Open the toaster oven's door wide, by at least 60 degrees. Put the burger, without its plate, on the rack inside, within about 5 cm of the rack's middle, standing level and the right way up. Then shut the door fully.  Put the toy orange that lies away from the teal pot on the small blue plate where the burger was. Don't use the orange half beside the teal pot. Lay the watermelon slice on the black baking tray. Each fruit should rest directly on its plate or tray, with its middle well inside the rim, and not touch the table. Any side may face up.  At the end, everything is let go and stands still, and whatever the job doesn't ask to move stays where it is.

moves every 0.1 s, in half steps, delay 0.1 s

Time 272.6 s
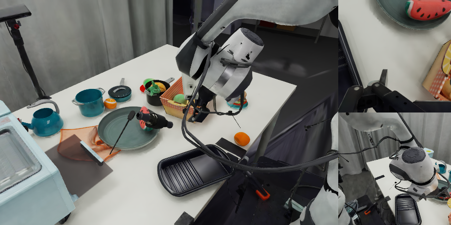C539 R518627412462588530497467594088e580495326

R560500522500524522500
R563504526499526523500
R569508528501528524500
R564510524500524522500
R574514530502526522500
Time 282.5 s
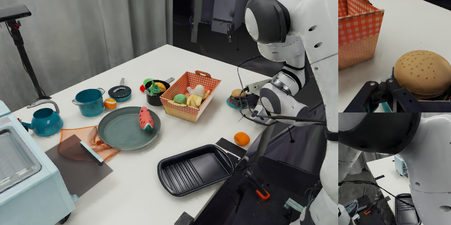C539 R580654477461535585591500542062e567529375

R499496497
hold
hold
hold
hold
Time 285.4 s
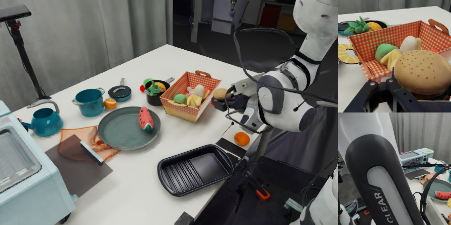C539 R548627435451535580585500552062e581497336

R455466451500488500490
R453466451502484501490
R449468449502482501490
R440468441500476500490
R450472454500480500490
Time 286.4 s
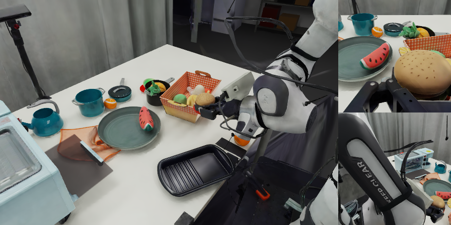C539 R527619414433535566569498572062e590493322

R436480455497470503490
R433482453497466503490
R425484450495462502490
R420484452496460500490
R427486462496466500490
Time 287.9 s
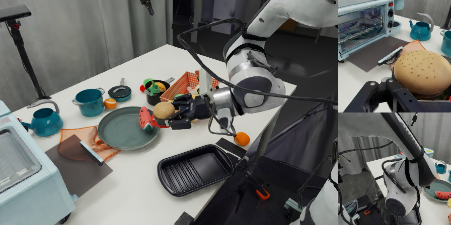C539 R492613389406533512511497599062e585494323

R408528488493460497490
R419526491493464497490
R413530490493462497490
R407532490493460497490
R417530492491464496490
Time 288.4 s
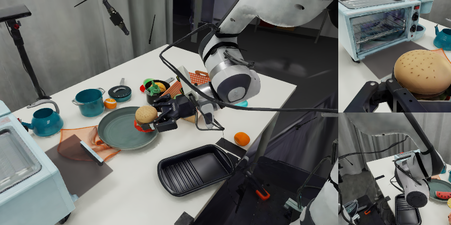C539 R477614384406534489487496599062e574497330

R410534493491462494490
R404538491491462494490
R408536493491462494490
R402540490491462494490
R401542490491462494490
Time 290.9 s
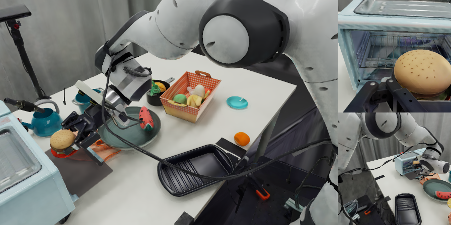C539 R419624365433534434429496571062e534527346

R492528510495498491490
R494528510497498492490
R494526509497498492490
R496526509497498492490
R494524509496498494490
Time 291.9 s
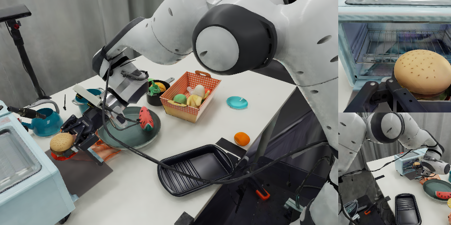C539 R417629367434535433429500570062e532532349

R503494497
R504496495
R506496496
R506496496
R505498498
R505498498
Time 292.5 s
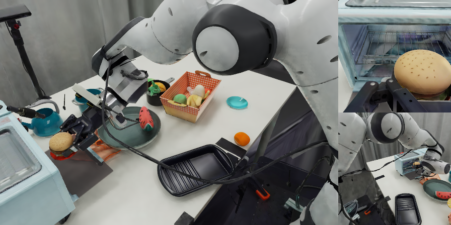C539 R417628366435535433428500570062e532532348

R504498500
R504498500
R483500478
R462504456
R454504449
R438508440
R425510441
R432510459503506499490
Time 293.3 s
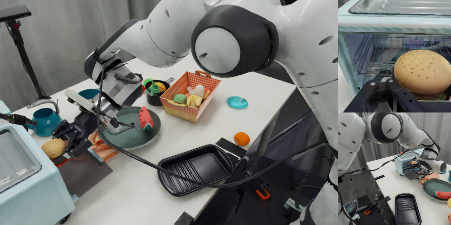C539 R413628358437534430426501567062e531532346

R430512461502506501490
R430514465502508501490
R436514476500508500490
R438516477500508500490
R441514480500508500490
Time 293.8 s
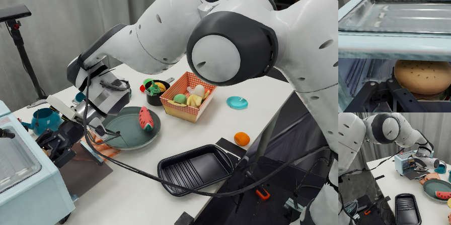C539 R405628349437535430426501567062e528533343

R445514482502508501490
R448514485502508501490
R453512487502508501490
R459512494499508502490
R462516498499508502490
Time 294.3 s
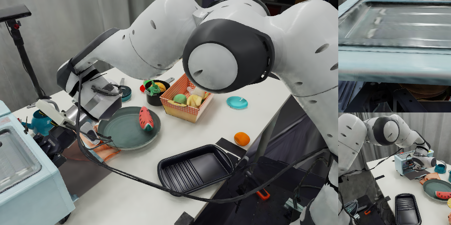C539 R401628344438535430425500567062e526535341

R464520498500508500490
R462524498500508500490
R461524495502508501490
R465520496502508501490
R468516500502508501490
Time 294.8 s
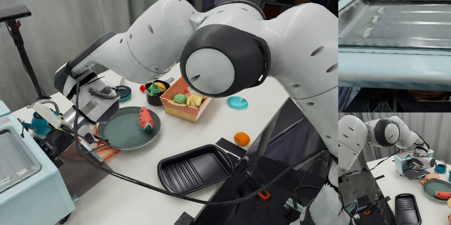C539 R399630343438535430425501567062e525537341

R471514503501508503490
R472512506499508502490
R472510506499508502490
R472510504501508503490
R478510502502506501490
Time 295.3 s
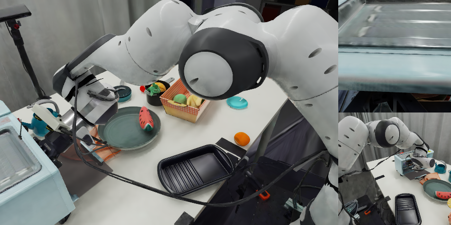C539 R397631343437534431426501568062e524538340

R485508500
R492504499
hold
hold
R503498503
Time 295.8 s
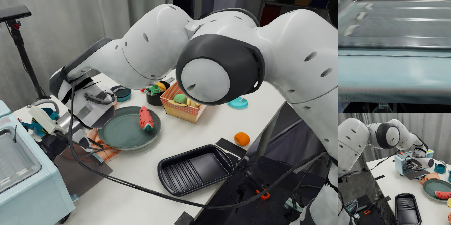C539 R395632343435535432428500569062e523540340

R504498502
R504498502
R504500502
R504500502
R504500502
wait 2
R502498501500500500527
R503498499500500500527
R503498499500500500527
R503498499500500500519
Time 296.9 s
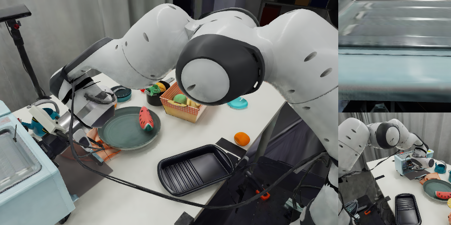C539 R395632343435535433428500569073e523540340

R503498499500500500510
hold
hold
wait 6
R524496521
R544494542
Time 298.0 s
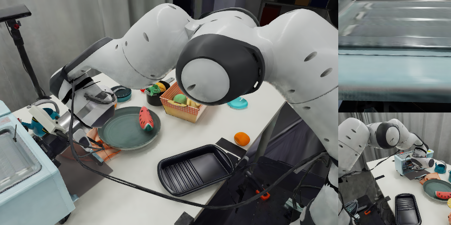C539 R395632343435535433428500569088e523539340

R554492552
R566488560
R574488558
R571490548
R580496541503494497486
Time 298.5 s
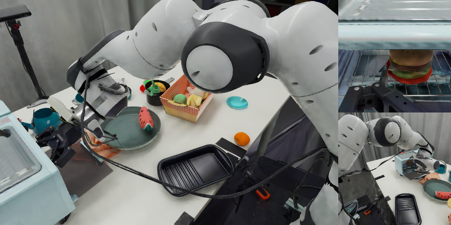C539 R403631355433534434430500572088e526536343

R588502534507492494486
R594504530509492493489
R600504526510492491478
R603506523513492490479
R606506520513492488479
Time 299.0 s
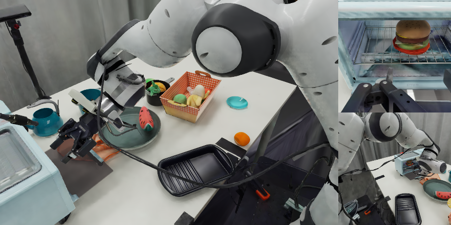C539 R417632364434540436430500572071e532530345

R581504509510492491486
R581504509510492491475
R583508512513492490480
R594512519513492488482
R576508516513494490492
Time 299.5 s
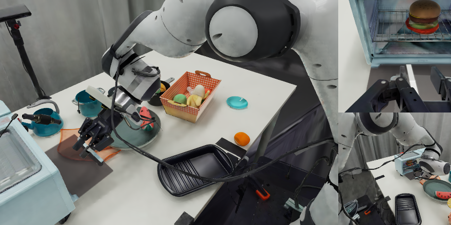C539 R432633368438547438430501571037e537523345

R577508518513494490480
R580510520515494489480
R591514526516494487483
R572510519515496491493
R568526513515496489488
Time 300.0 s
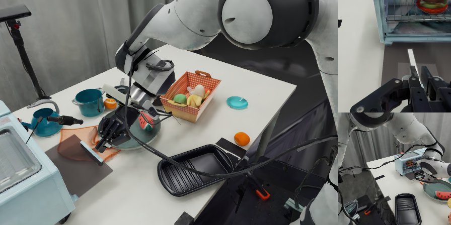C539 R446635373441555440429501571013e541518344

R566544508516494487488
R563552504516494487490
R549568496516494487500
R537580489516494487500
R523574486515492491500
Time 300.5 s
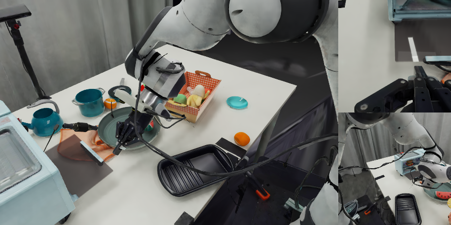C539 R457642375444562445430502572001e543516343

R507566488511492494500
R496560494508492497500
R480546492507494499500
R467536486506496500500
R456528480506496500500e483520506
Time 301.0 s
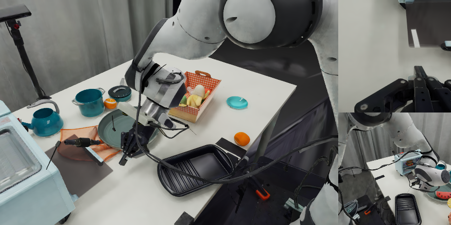C539 R461651371448566446429502570001e541518342

R452522476504496502500e482518501
R450518475
R450516480
R453482487500500504500
R458448492498500506500
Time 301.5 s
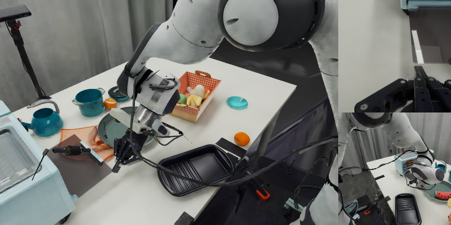C539 R456652365448566446428501569001e540518341

R455418488494500509500
R454392481489500511500
R448382464486498514500
R448386453485498515500
R444398441483498515500
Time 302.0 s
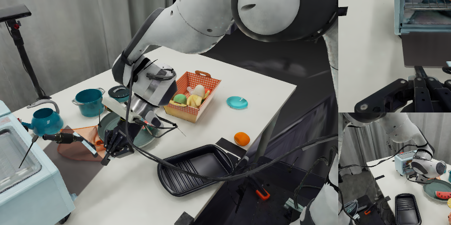C539 R449638363444561443429500570001e543514339

R441410433483498515500
R438428429484498513500
R439444432485498511500
R444460441487498510500
R451472450488498508500
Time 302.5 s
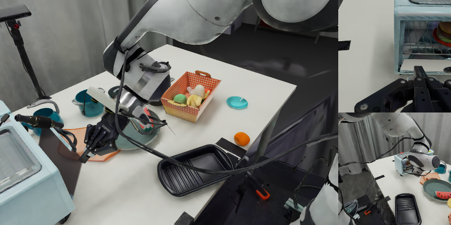C539 R439624352439551439429499570001e546510335

R456478458491498507500
R460482466491498507500
R461486473493498506500
R466490482496496505500
R469492485496496505500
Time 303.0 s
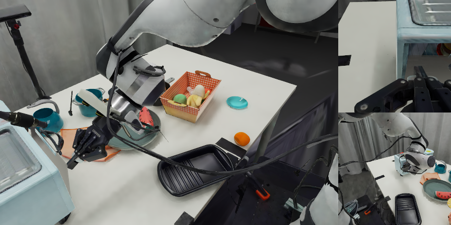C539 R434621346437546437429500571001e546510334

R467494486496496505500
R466496484496498505500
R464496483496496505500
R464498483497496503500
R467502486
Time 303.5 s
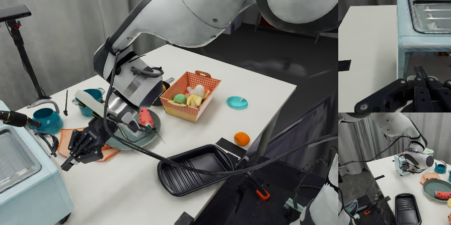C539 R432620343437544436429500570001e545510333

R471504492
R474506496
R475506498
R474506500
R477506499
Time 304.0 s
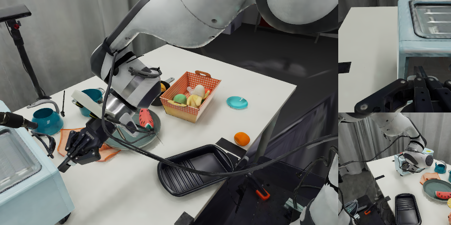C539 R431619342437544436428500570001e545510333

R483506500
R491504501
R494498498
R498496495
R498496495
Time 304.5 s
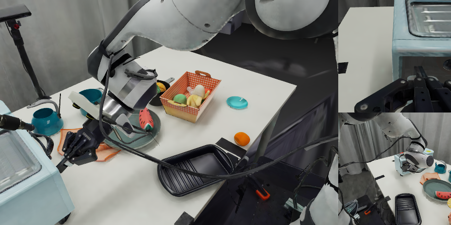C539 R429621342437543435428500570001e543512334

R498494495
R498494495
R498494495
R498494495
R498494495
R498494495
R524494510503498499500
R550492527505494498500
R576492542508492497500
R577494544509494495500
R595498552513494495517
R610502547516492492517
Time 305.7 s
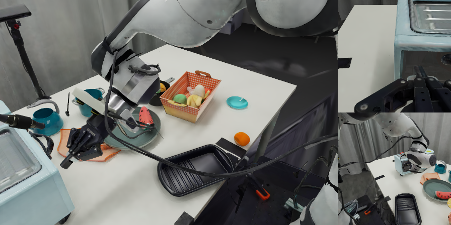C539 R432620345440544434426499567002e544512335

R626504545517490490514
R611502535515492491505
R614502533516492492515
R620504534518490492515
R630506536521488491512
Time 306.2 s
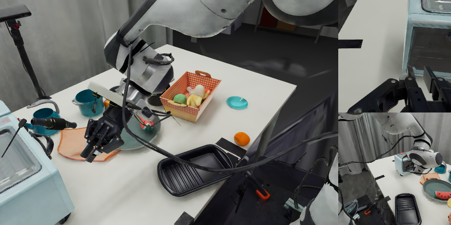C539 R445621352446553434422499563025e549508335

R611504530517490494500
R615504532519490495514
R619506531519488495514
R628508535522486494512
R611506530519488495500
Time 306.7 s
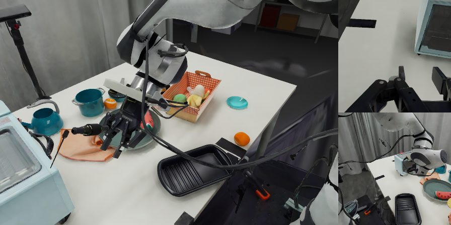C539 R460622358454562436418497557046e555505334

R611506530519488495514
R615506530521486496514
R625510534524486495511
R607506529520490498500
R609508529520490498513
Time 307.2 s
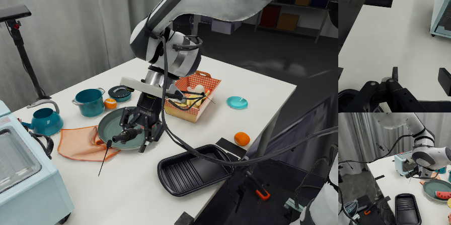C539 R474623364462570439413496550061e560502333

R615510532523488496513
R624512535526484495510
R605508528522488498500
R605506528522488498514
R609508529522486498514
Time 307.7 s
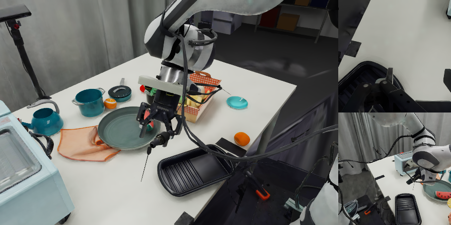C539 R488625370469577444410495543075e566499332

R620512534525484497511
R602508526520488499500
R604508525522486500500
R608510527522484498500
R617510531524482499500
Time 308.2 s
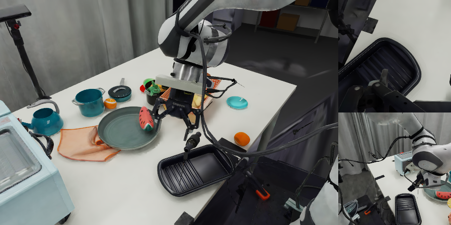C539 R502626376476583450407494535088e571497331

R599508523520486499500
R600508524520486499500
R604508525522484500500
R613510529524482499500
R596508520519484501500
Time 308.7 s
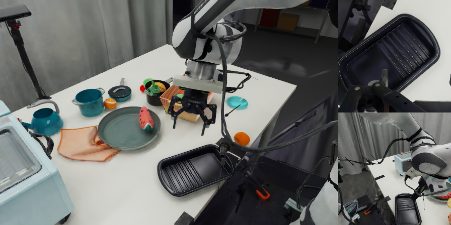C539 R515628382483589457404495528088e576496329

R596508520519484501500
R599508521520482499500
R610512527522480498500
R592510518519484501500
R592508518519482501500
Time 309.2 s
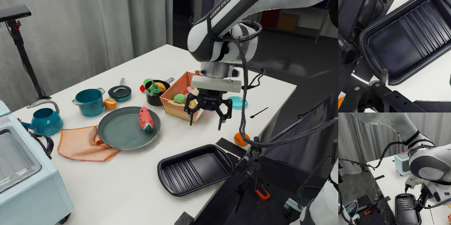C539 R531630390490594467402496519088e582495328

R596510520520480499500
R605510523522478498500
R589508515517482500500
R589510515517482500500
R592510518520480499500
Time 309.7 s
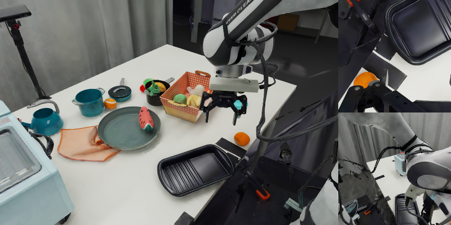C539 R544631397496597476401498511088e586494326

R597512522520478498500
R583510512518480499500
R574508509515482500500
R565508505513482499500
R559508503513484501500
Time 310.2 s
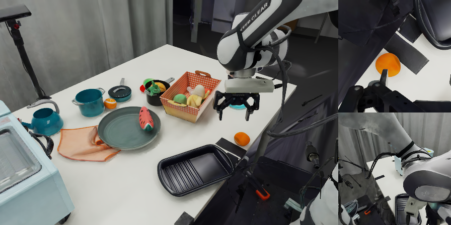C539 R556633403501599485400502505088e588494326

R555508499513484501500
R547506495510486502500
R542504491507486503500
R536504491507486503500
R534504490507486503500
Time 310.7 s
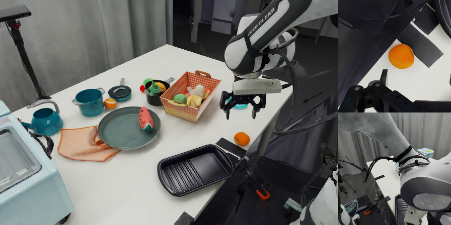C539 R564633407505599490400505500088e589494326

R534504490507486503500
R535504488507488503500
R529504486505488504500
R524504484505490504500
R520502482505490504500
